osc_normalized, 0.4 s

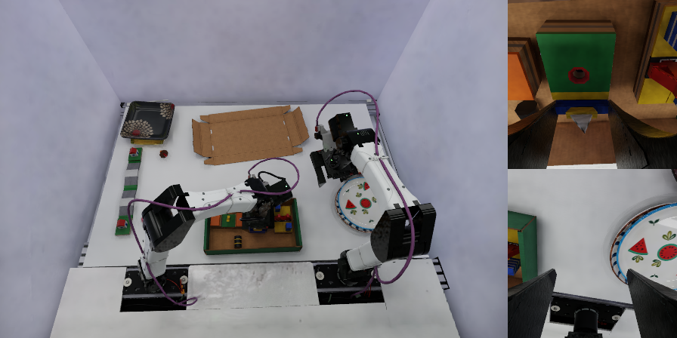R 272 -263 153, 24 7 -97, 23 -97 -1, 73. L 155 -23 36, 15 -1 -99, -3 -100 0, 51. Camera -158 4 953, 51 -2 -86, -3 -100 1

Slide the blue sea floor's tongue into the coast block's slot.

[0.000, 0.000, 0.000, 0.000, 0.000, 0.000, -0.57, -0.003, -0.001, 0.001, 0.007, 0.002, 0.002, -0.36]
